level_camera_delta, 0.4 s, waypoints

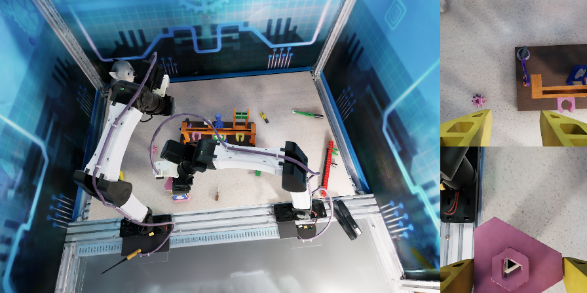R -177 805 288, -51 86 -6, -13 -1 99, 63. L -211 671 509, 4 87 49, 100 0 -8, 34. Camera 982, -2 89 47, 100 2 0

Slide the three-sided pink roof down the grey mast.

R501499500500500501459 L500500500500500500501
